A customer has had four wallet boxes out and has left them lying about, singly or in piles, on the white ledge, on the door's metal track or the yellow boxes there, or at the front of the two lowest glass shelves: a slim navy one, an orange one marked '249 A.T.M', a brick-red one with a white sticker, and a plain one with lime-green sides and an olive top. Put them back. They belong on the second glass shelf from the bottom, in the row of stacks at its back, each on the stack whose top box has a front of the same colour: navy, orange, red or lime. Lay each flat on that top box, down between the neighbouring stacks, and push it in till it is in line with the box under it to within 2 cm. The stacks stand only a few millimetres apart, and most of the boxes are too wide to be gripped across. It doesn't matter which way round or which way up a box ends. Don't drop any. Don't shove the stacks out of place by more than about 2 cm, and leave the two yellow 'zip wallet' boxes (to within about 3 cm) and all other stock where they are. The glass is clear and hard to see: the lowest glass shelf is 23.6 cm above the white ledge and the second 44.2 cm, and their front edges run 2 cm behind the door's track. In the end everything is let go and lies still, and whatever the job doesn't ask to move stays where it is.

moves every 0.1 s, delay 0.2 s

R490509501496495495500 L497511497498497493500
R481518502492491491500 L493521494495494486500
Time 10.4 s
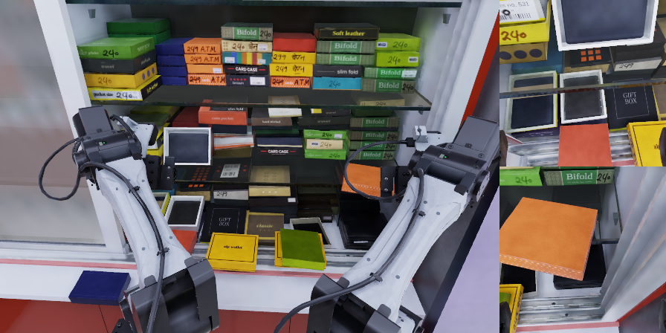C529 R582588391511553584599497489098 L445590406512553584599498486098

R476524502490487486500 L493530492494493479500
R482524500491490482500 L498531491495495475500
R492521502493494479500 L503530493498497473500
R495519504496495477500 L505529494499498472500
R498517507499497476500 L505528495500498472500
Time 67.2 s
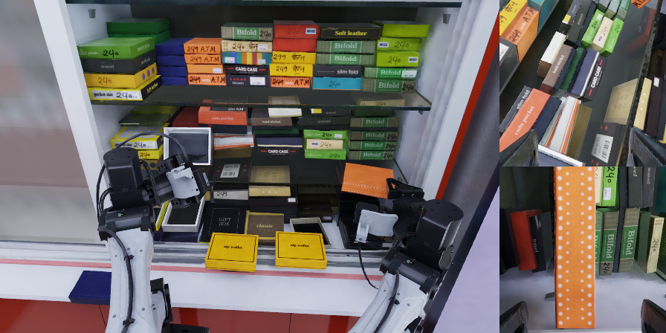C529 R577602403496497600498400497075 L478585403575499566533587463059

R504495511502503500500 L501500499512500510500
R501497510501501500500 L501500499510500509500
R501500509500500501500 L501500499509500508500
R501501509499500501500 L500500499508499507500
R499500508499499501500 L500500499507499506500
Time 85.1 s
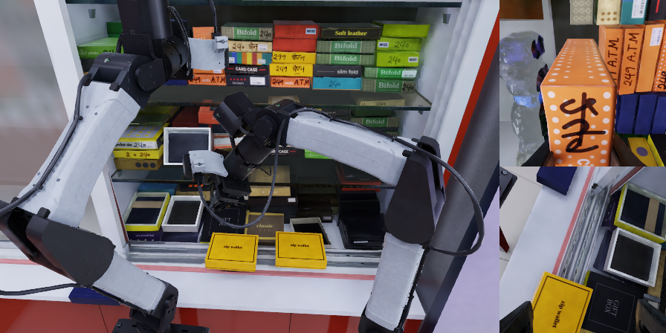C529 R475600394441579517474461588069 L468523428508496600500600504028

R460517502493509501500 L504492515504504500490
R461514504494510502500 L505489514505504499490
R460513506494510503500 L506488515505504499490
R459514506493509503500 L507488516505504498490
R460516506493509502500 L507490517504504499490
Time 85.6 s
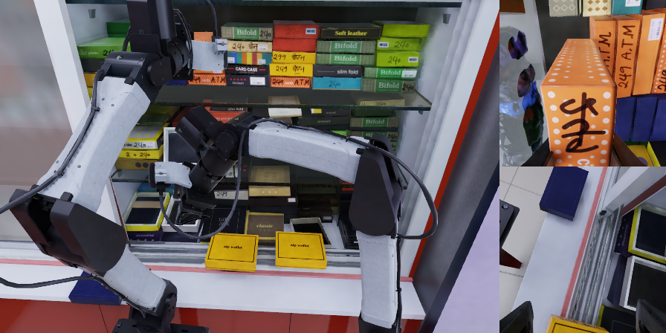C529 R457607392441580512479470593069 L467525435506499600499600501028

R460517504493509502500 L507491518504503499490
R460518502493509502500 L507491518504503499490
R460517501494509502500 L507492519503503499490
R461519499494509502500 L506493519503503499490
R462521497494510502500 L506493519503502499490
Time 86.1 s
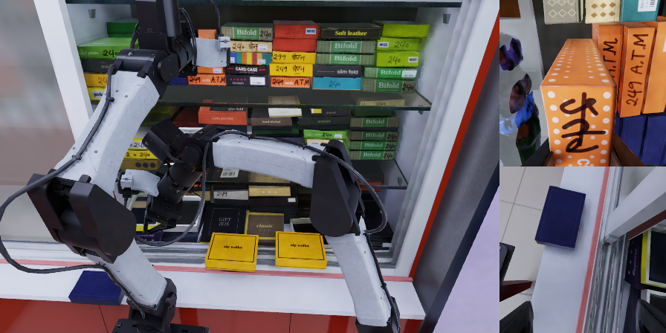C529 R440614392440579510487479597069 L468525443508498600499600502028

R463522495494510501500 L506494518503502499490
R464524494495509501500 L508495515502502499490
R465526494495509502500 L508495512502501499490
R468529494495509501500 L509496509
R469531498495509502500 L510496506501499499490
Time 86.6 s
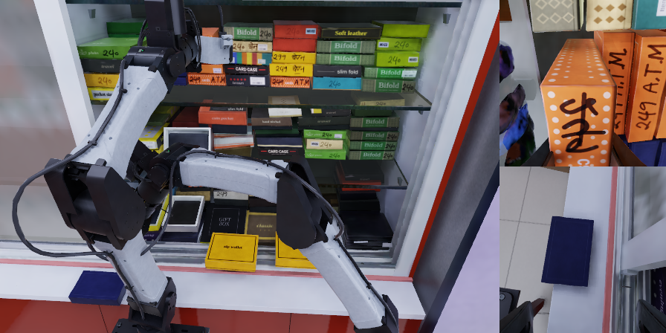C529 R424622388439579508496487599069 L469525451508497600499600503028

R469533501496509503500 L510497505
R473533504496509503500 L511497504501498499490
R480524505497507502500 L507497502
R483520508498506503500 L506497502
R487516509499505503500 L506498502501498499490
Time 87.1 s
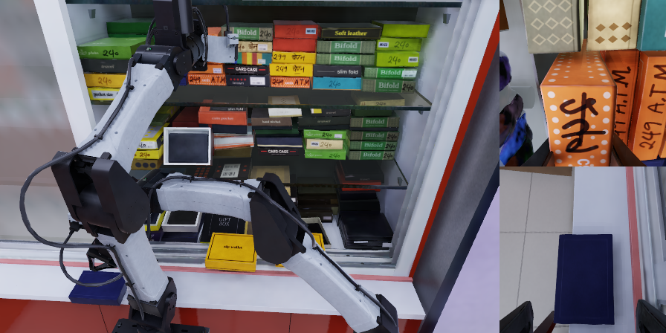C529 R413634384438578507504494600069 L472525454507497600499600503028

R488516510499504503500 L506498502
R490518510499504502500 L506498502
R492518509499503502500 L506498502
R494515509499503501500 L506498502
R495513509 L506498502
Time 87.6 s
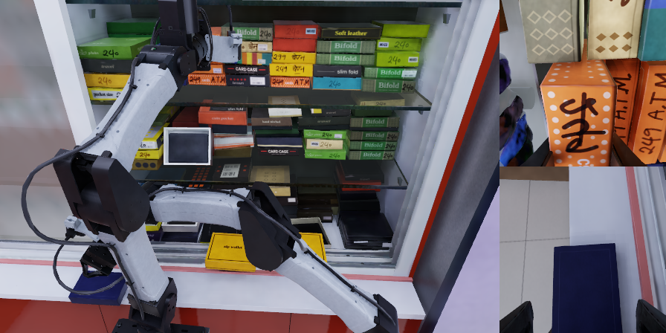C529 R408640386436577508509497600069 L473525454504497600499600503028

R495515508499502501500 L506498502
R496516507 L506498502501500499490
R496514507 L507498502
R497512506 L506498501
R499512505 L505498501
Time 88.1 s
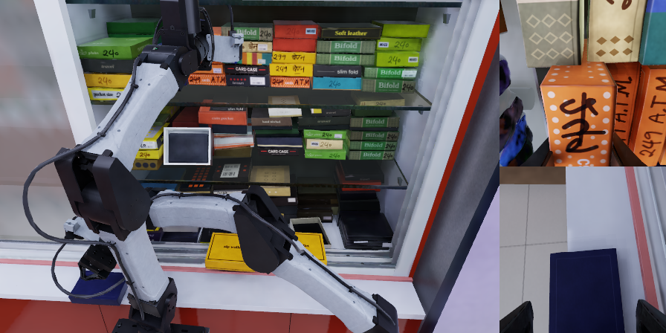C529 R406643386435576508510498599069 L473525454503497600499600503028

R500510505 L505498501
R500506505 L505498501
R500506505 L505498501
R500506504 L503498500
R500506504 L501498499
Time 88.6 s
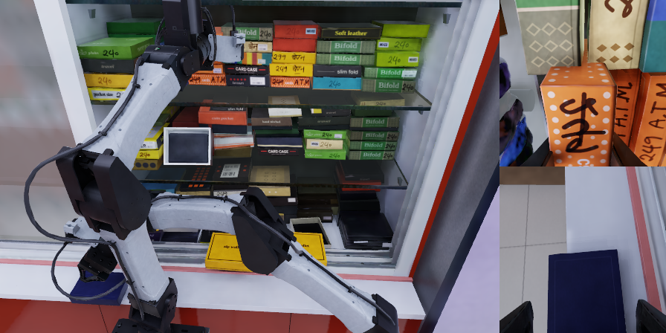C529 R405644386435576508510499599069 L474525455503497600499600503028

R501506504
R501503503 L500498499
R501500502
hold
hold
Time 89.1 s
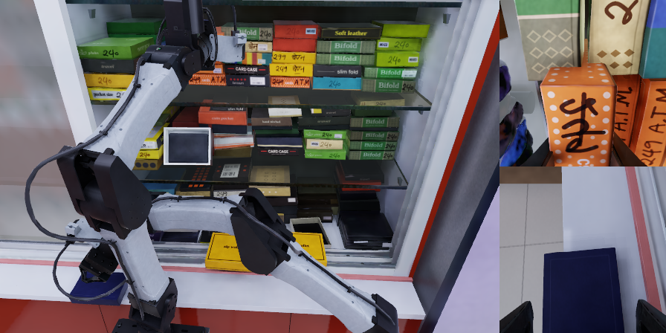C529 R405646388435576508511499599069 L475525455503497600499600503028

hold
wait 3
R500500499499500500529 L500499499500500500522
R500500499499500500529 L500499499500500500522
R500500499499500500515 L500499500500500500520
L500504501
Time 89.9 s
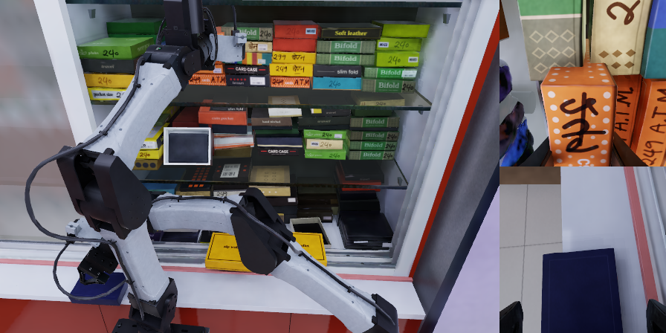C529 R405646388435576508511499599090 L475524455503496600500600504039

L500508502
L500508502
R502503499500499500500 L500510500
R503507497500497500500 L500512498
R503509497500497499500 L500513494
R502502497501497500500 L500511489
R499495500502498503500 L498505475
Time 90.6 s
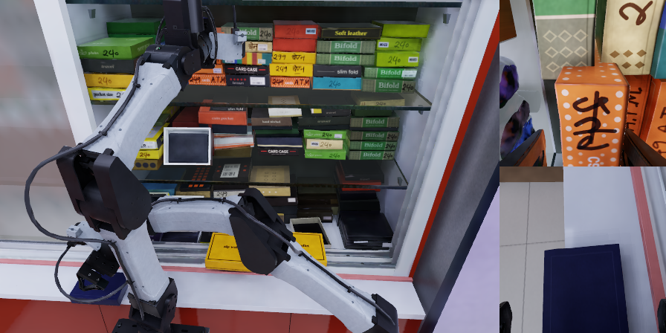C529 R406649387436577506510500599097 L475524455504496600500600504049

R499498500502498502500 L496502464
R500501500502498502500 L495500467
R498499501502498503500 L493500475
R498503501502498503500 L492496488503497500500
R498504501502499502500 L494494496505497501500
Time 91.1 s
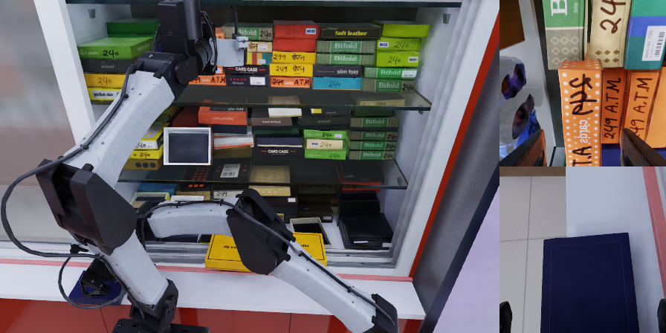C529 R406653386437577505509501600097 L476524444506494600501600506049

R498504502502499503500 L495488499508498501500
R498507502502499502500 L494479497511498501500
R499511502 L494482498509499501500
R498510502 L496488499506499501500
R499509502 L497495509503499501500
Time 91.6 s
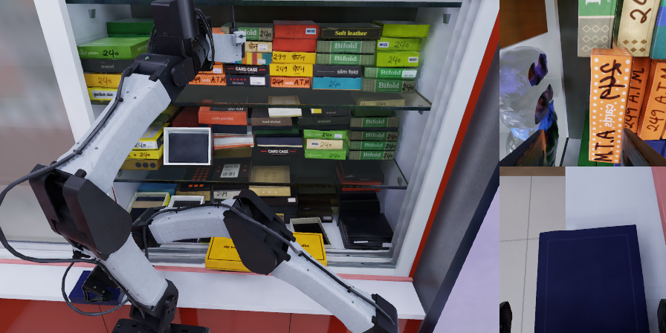C529 R406657386436577505509501600097 L475519442504487599502599513049

R500509501 L499498517
R501508501 L500499524
R501507501 L502499524
R501508501 L502498519
R502508501 L501496510
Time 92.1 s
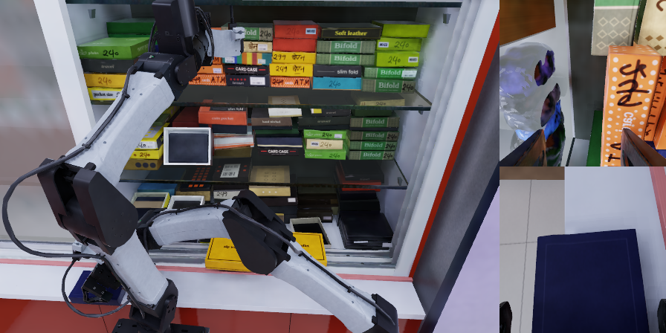C529 R405658386434575505509500600097 L474518447502484599502599516049

R502508500 L501496508
R502507500 L501497509
R501504501 L500497511
L500498512
L500498512
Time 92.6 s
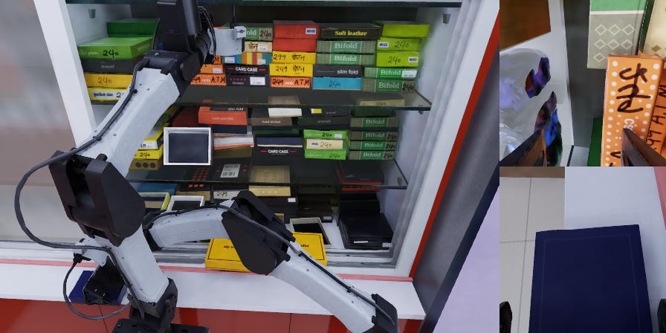C529 R406659386435576505508500600097 L474518451503484599501599516049

L500498511
L500499508
L500499505
L500500503
L500500503
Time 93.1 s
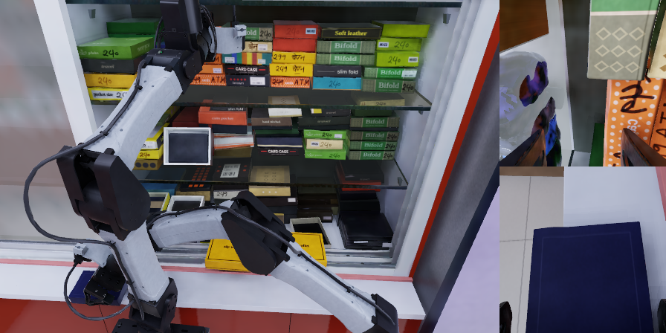C529 R406660386435576505508500600097 L474517455503483599501599517049

L499500503
L499500503
L500500503
L500500503
hold
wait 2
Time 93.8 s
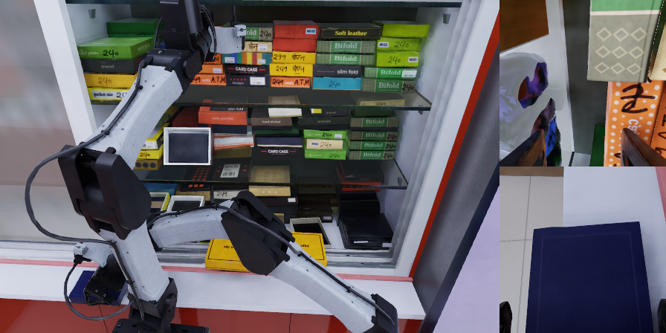C529 R406660386435576505508500600097 L474517455503483598501599517049

hold
R500501500 L498502485
R500502501 L497503472
R500503502 L497504466
R499504502 L495502462
R499505501 L495504467
R499505501 L495510475
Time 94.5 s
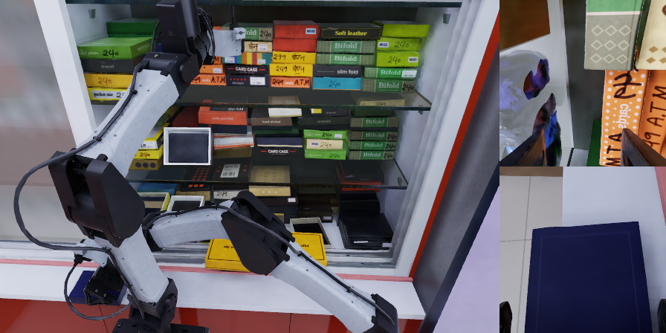C529 R406660387435576505508500600097 L474518450505482598502598518049

R499504500 L497512482497498502500
R498503500 L498512486497498503500
R498504500 L498511487497498503500
R498504500 L498512487497498503500
R498504501 L497511487498498503500
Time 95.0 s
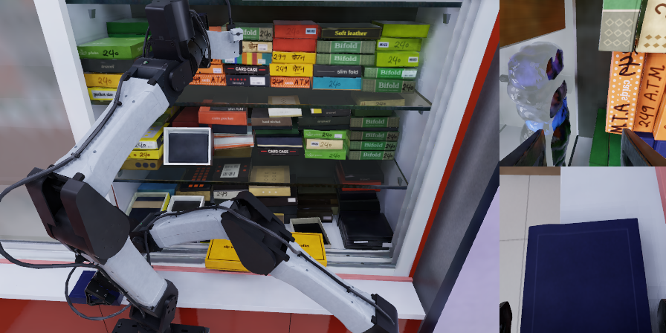C529 R406661387436576505508500600097 L474517441505481598503598519049

R498503501 L497511490498498503500
R498505501 L497509493498498503500
R498506502501501501500 L498507495498498503500
R498506502 L500507496498499503500
R499506501 L500507496498499503500
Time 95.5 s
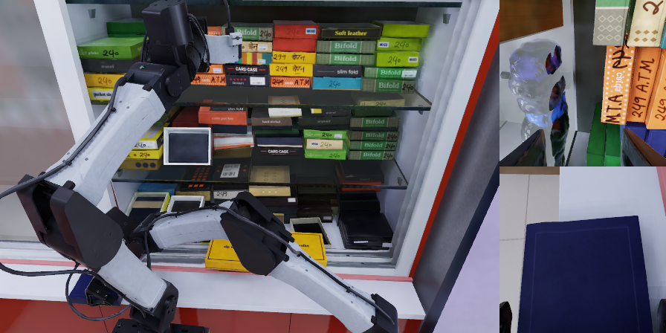C529 R406661387436576505508500600097 L473519438504481598503598519049

R500507501 L500507497498499503500
R500507501 L499506497498499502500
R501508500 L499504498
R501508500 L499503499
R501507500 L500502500
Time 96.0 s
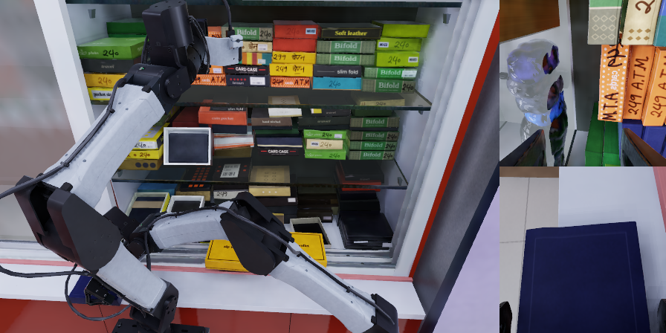C529 R406661387435576506508499600097 L473520437504482598501598518049

R501506500
R501503499
R500502499
hold
hold
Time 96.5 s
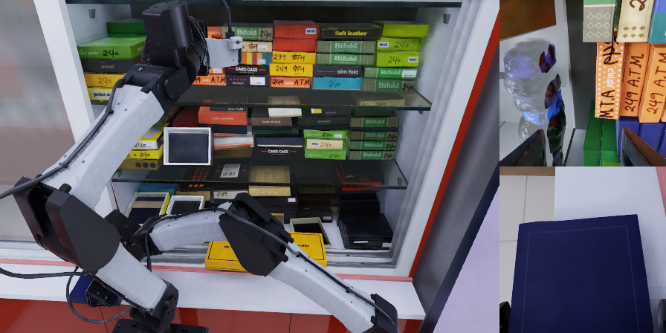C529 R406663388435576507509499600097 L473521437503483599500599517049

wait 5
R500498500
R500498500
R499498500
R499497500
R499497500
R500498500
R500498500
R500498501
R500498500500499501460
R499498500500499501460
R499498499500499501460
R500498499500499500460
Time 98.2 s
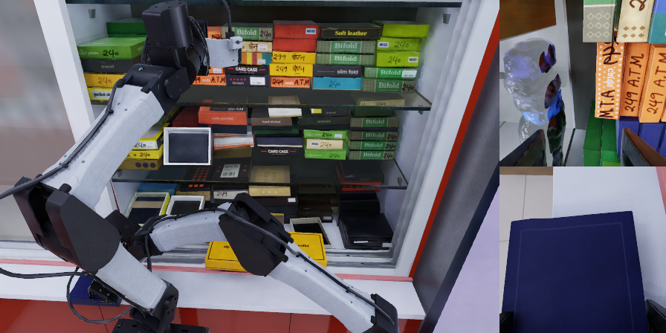C529 R406663388435576507509499600073 L473521437503483599500599517049

R500498499500499500460
R500498499500499500460
R500484499 L501504497498503498500
R501469499 L502508494496506496500
R506456501504498502490 L502512491493508495500
